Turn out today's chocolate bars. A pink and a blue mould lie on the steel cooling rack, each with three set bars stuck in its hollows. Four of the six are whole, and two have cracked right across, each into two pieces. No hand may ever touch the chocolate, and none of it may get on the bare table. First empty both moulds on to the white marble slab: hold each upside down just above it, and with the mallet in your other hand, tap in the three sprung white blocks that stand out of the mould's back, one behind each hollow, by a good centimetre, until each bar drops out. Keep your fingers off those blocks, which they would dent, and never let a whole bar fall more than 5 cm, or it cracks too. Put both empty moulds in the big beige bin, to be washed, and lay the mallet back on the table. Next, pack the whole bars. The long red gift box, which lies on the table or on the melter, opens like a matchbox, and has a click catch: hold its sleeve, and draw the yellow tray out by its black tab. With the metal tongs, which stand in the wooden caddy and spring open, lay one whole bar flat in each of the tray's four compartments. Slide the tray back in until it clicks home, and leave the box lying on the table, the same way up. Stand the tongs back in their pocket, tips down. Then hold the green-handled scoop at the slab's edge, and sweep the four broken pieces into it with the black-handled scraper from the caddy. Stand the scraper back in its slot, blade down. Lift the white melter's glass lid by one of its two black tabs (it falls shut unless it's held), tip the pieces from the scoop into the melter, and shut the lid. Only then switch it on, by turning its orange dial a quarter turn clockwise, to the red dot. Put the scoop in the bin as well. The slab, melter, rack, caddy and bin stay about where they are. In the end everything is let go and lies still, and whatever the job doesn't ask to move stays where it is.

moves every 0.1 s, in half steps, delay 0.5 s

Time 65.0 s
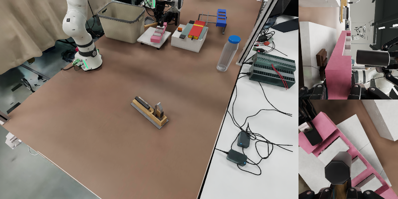C554 R513676560489599492554499416019e434558500 L521689581450505413499400495033e558572674

R491540495505498497490
R495530495
R497522495
R497488493
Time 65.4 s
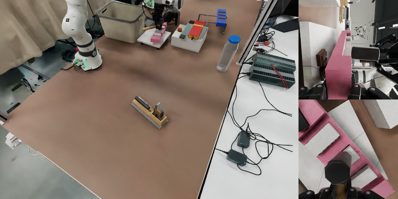C554 R510679555489599491554499416019e432557498 L521689581450505413499400495033e558572674

R497456493
R492446474
R484440457
R470458431
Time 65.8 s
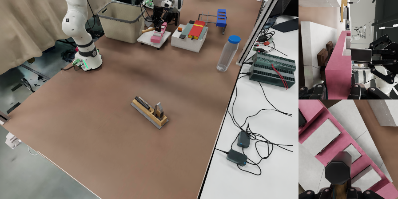C554 R509683554488599492554500416019e433557498 L521690581450505413499400495033e558572674

R457480410
R456494422
R460512443
R469524465506500499490
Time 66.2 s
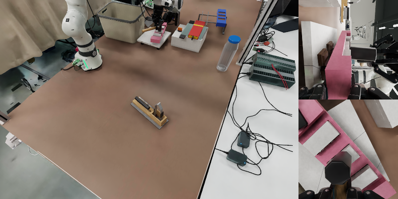C554 R510679554490599492554499416019e431556498 L521690581450505413499400495033e558573674

R476538482507500497490
R481546489509498497490
R487544492507498497490
R493540495507498497490
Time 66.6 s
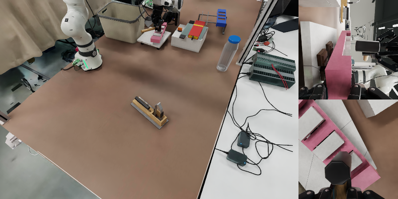C554 R508676544489599491554498416019e425552496 L521689581450505413499400495033e558573674

R495530495507498497490
R497522495505498497490
R497486495
R497454493
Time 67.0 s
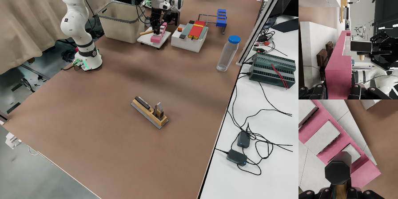C554 R505680541488599491554499416019e425552495 L520689581450505413499400495033e558573674

R497432493
R493410479507494495490
R487400466509490493490
R482414461509488493490
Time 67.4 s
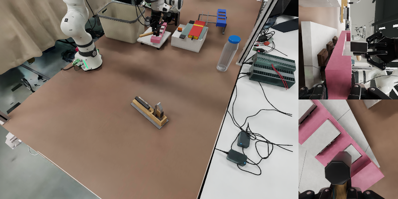C554 R505683541488599493553500415019e426552495 L521690581450505413499400495033e558573674

R475438439512484488490 L500494502
R467466426514480486490 L500488502
R466484420517480484490 L500484502
R472492423515482484490 L500482502
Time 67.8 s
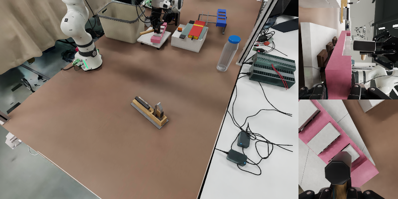C554 R507676540490599493555500416019e422551495 L521690581450505413499400495033e558573674

R479494442510488485490 L500482502
R483494453510488485490 L497482504
R486494463510490485490 L495482503
R487496464510490487490 L495484505
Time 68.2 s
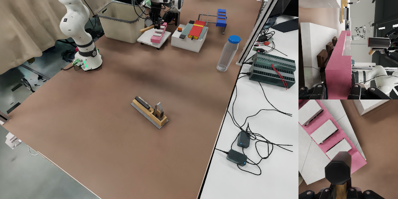C554 R506666534494600498561502421019e411546495 L521690581450505413499400495033e558573674

R490496462508492487490 L495484505
R489496464506494487490 L495484507
R491496466506494487490 L495484507
R491494468508494487490 L495484507
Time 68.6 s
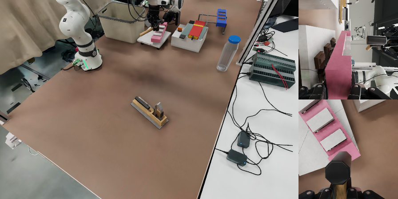C554 R504666527497600502566504425019e404544494 L521688581450505413498400496033e558572674

R491494468508494489490 L495486505
R492496472506496489490 L497486506
R493496479504498490490 L497488506
R494498485504500490490 L497490506
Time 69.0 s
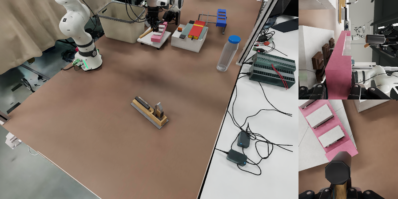C554 R504665523500600505570504428019e401544494 L521688580450504413497400497033e557571675

R496498487504500490490 L497490506
R496498489503500492490 L499492506
R496500489503500492490 L501496504
R496498489501502494490
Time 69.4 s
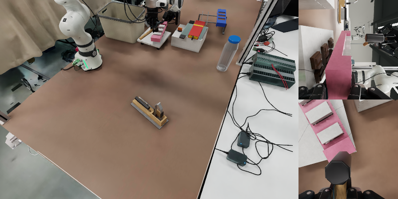C554 R503665520501600507572504430019e398543494 L521687580450504413497400497033e557571675

R495498491
R497498495 L502504498
L500504498
L498504498
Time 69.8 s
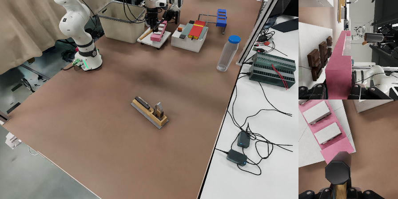C554 R503665520503600508572504431019e397543495 L520685581450505414499400496033e556569676

R501502504 L498504498
R503502505 L500506498
R504502503 L500506498
R504502503 L500506498
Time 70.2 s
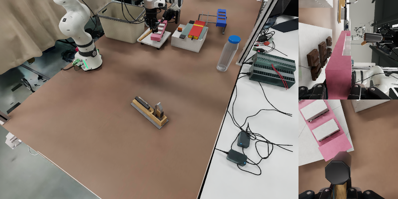C554 R502664518505600508571502430019e395543495 L521685581450505413499400495033e556569676

R504502501 L500506498
R504502503 L500504498
R504502503 L500504498
R504502503
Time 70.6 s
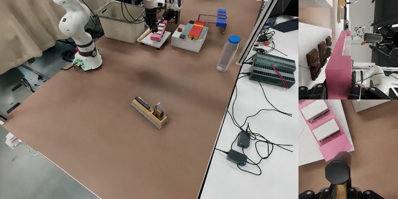C554 R502664519505600508572502430019e394543495 L521685581450504413499400495033e556569676

R504502503
R504500503
R504500503
R504498503
R504498501
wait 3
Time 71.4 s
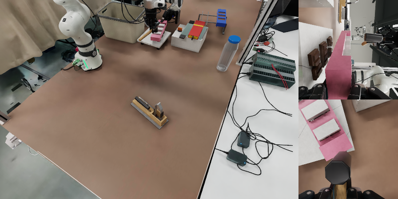C554 R502665519505600508572502430019e395543495 L521685581450505413499400495033e556569676

hold
hold
R496496477505494495490 L506474513496502497490
R493494452509486491490 L510450524495506495490
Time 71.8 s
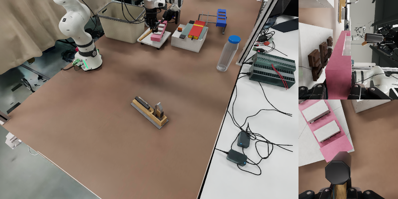C554 R503665519505600508572502430019e395543495 L521686581450505413499400495033e556569676

R492492436512482488490 L513422534488516488490
R485490425513480484490 L509398546484524483490
R480490434510482485490 L505396547484526483490
R475488437509480483490 L497390548482528483490
R473486437511478481490 L488386549481532481490
R476488450508480485490 L487408543484526485490
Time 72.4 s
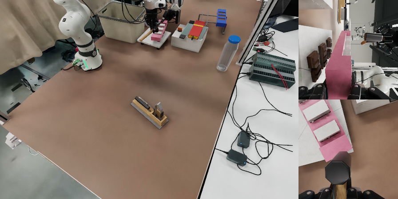C554 R503664517506599511573503432019e395543495 L522684581450505414497400496033e556568677

R477490466504486488490 L484408540482530483490
R482494487501490492490 L478406539481532481490
R484496499501494494490 L470400536477538478490
R483498503501494494490 L469396530475540476490
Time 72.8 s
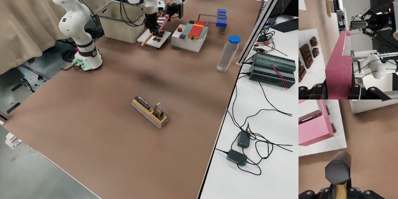C554 R504664507510598518579503438019e392543493 L524673585440504420486401506033e551561683

R486498502501496496490 L466400525476540474490
R486498502501496496490 L458408522474542474490
R486496500 L449416516474542474490
R490496500 L443422513474542474490
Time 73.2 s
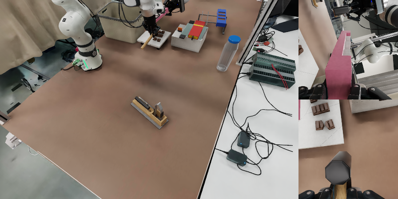C554 R503663501513597522582502442019e389542492 L521662588429504429477404518033e545555689

R494496499 L442430511474542474490
L440436511474542472490
L438442508474544472490
L436446508474544474490
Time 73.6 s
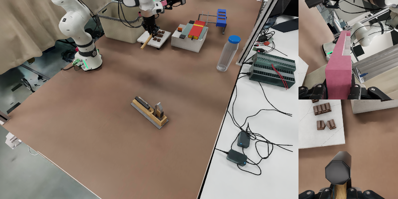C554 R502663502513597522582501443019e388542493 L517649590418507443469411534033e539551693

R504502501 L434452506474544474490
R504502501 L435456504476542474490
R504502501 L435462504476542474490
R504502501 L433466502476542472490
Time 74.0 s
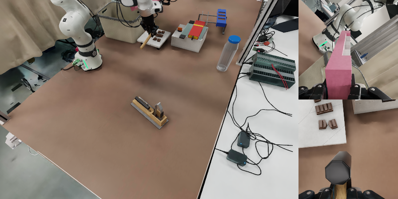C554 R500662502515596522583500444019e386542493 L509641590410514459464422552033e533549694

R504502501 L433472500476542472490
R504502501 L434476498474540470490
R504502501 L436482494474540470490
R504502501 L436484492474538470490
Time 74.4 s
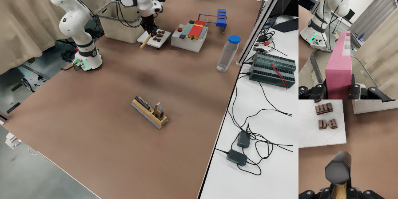C554 R500662502515596522583500444019e386542493 L499636589406524475466435568033e529548694

L436486492474538470490
R504500501 L437488490474538470490
R504500501 L439488490474538470490
L439488490474538470490
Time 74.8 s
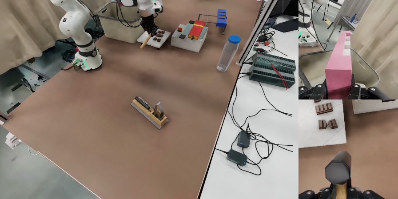C554 R500662502515596522583500444019e386542493 L488631588407535492474450582033e526548693

L441488491476538470490
L443488489476538470490
L443488489476538470490
L445486487476538472490
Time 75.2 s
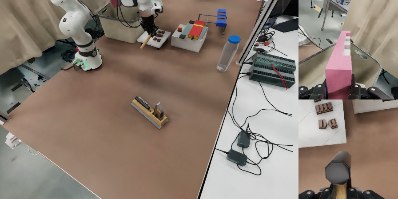C554 R500662502514596522583501444019e386542493 L477629587412548504485465592033e523548692

L445484487476538472490
L447482488476536472490
L468488487483526481490
L472488487485524481490
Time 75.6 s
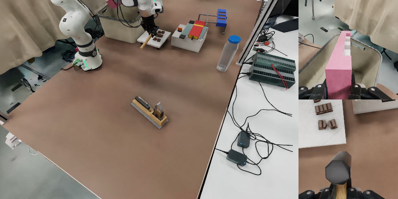C554 R501662502514596522583501444019e386542493 L466627587423563513499479598033e519548691

L478492486487522482490
L478492486487520482490
L484494487490514488490
L488494488492512489490
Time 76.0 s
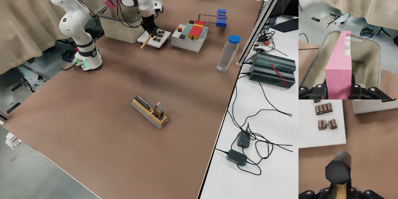C554 R501662502514596522583501444019e386542493 L456624587436575518516490598033e517548690

L492496489494510489490
L492496487494510489490
L490496488494510489490
L491496491496510489490
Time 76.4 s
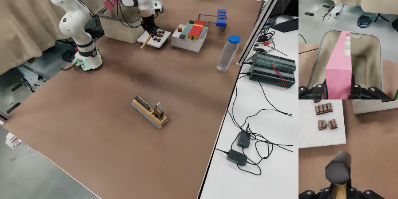C554 R501662502514596522583501444019e386542493 L451622587445582519527496596033e515548689

L491496491496510489490
L493496491497508491490
L499498492499504494490
L505500493
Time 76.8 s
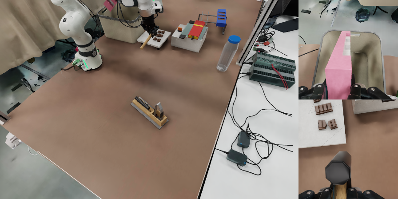C554 R501662502514596522583501444019e386542493 L448620586450585518533500594033e514549688

L509502493
L511504494
L511504494
L509502495
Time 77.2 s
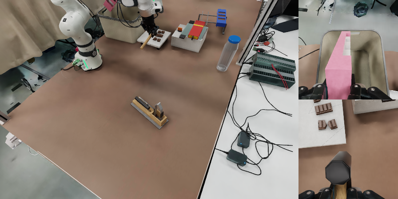C554 R501662502514596522583501444019e386542493 L445619586455587517539502592033e513549687

L507500497
hold
L501498504
L501498504
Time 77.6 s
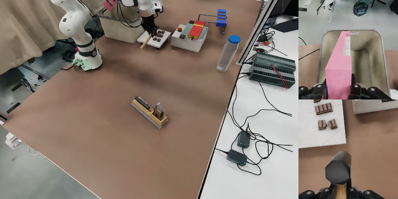C554 R501662502514596522583501444019e386542493 L445619585455588517539502592033e513549687

L501498504
hold
hold
hold
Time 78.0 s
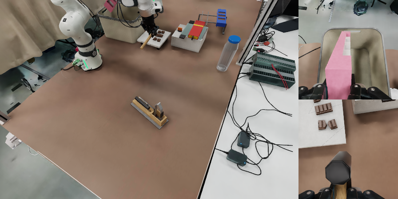C554 R501662502514596522583501444019e386542493 L446620584456588517539501592033e514550686

hold
L500530500
L498560500502500502490
L496584499
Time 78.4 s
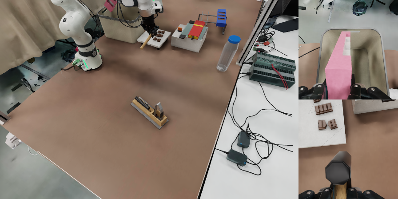C554 R501662502514596522583501444019e386542493 L446619585456588518539500592033e514550685

L491602495499500506490
L489610490497500508490
L489608492497500508490
L491606493495500507490
L491604493495502507490
L493600495495502507490
L493602495495502505490
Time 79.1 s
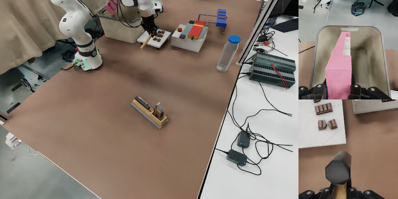C554 R501662502514596522583501444019e386542493 L446629586456587521538498592033e514551683

L495604495493500503490
L497602493494500501490
L499592496494502501490
L501580496494502501490
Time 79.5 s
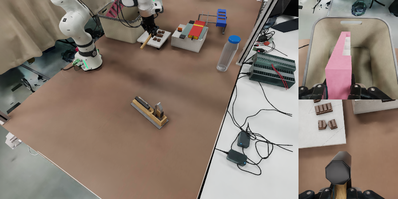C554 R501662502514596522583501444019e386542493 L445644585453586522538497592033e516553679

L505564493492502501490
L510552489492502501490
L518542487492502501490
L525536486492502499490
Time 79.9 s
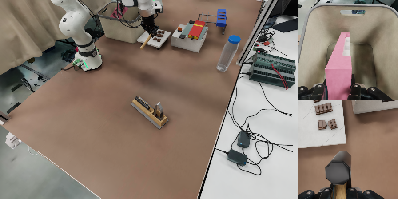C554 R501662502514596522583501444019e386542493 L445658585452585522538497592033e517556674

L531538483489500494490
L535538481487500492490
L538546480486502486490
L544556479483502479490
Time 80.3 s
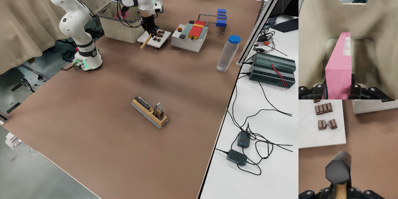C554 R501662502514596522583501444019e386542493 L445666585452585522538497592033e518559670

L544566479482502473490
L539572482482500471490
L528576488482498473490
L517582495484498473490
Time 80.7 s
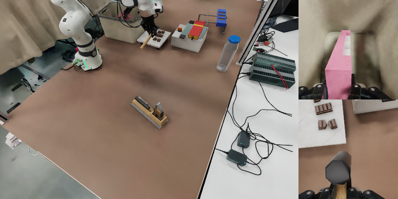C554 R501662502514596522583501444019e387542493 L450671583454586521538498592033e519560669

L506582501487500480490
L497580506489500482490
L492574511492500489490
L490570513493500493490
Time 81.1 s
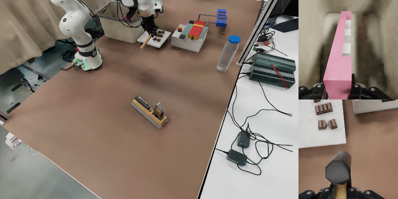C554 R501662502514596522583501444019e387542493 L457677579466593516539499592033e518561668

L490554513495500495519
L492542513496500497519
L492530513496502499519
L495522509496502499512
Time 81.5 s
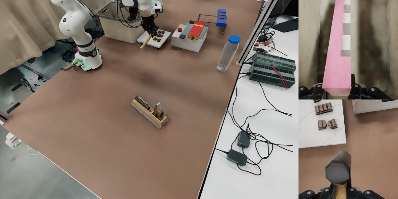C554 R501662502514596522583501444019e387542493 L460686577477597511539499592034e515563666

L499516506
L501512504
L501510504
L501508504
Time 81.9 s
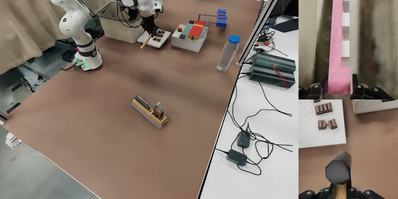C554 R501662502514596522583501444019e387542493 L459691578479597510539499592045e514564664

L501502504
hold
hold
L502496500
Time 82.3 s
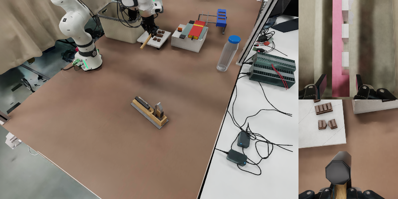C554 R501662502514596522583501444019e387542493 L458693578479597509539500592053e514565663

L500464502
L498434502
L491396507498500498500
L483370516501500496500
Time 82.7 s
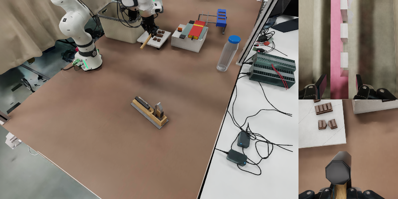C554 R501662502514596522583501444019e387542493 L458694579479597509539500592053e514564664

L482352522502488490500
L482346524504476485500
L491344519503466480500
L500346514502460476500
L527366508503454482500
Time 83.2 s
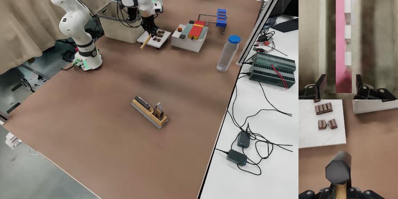C554 R501662502514596522583501444019e387542493 L458687577480598506539503592053e513562667

L552386502506450489500
L550430502511416494500
L534464503515384496500
L509488507516366501500
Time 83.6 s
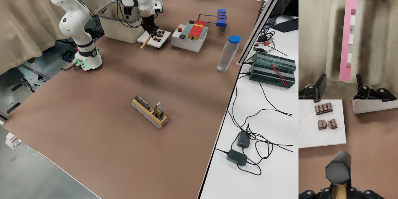C554 R501662502514596522583501444019e386542493 L456665578487599502528502596053e511554677

L492498511516396502500
L488498512516390502500
L488496512516376502500
L488496510516362502500
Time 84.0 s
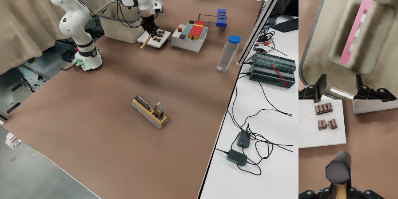C554 R501662502514596522583501444019e386542493 L462649578495600498495502600053e509550685

L488494510514394504500
L486494510514388504500
L486492510514374504500
L486492510515362504500
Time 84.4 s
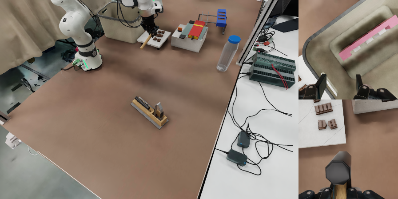C554 R501662502514596522583501444019e386542493 L463648579497600499439499579053e509550686

L486490510514392504500
L486490510514388504500
L486490510511422506500
L486490510509452505500
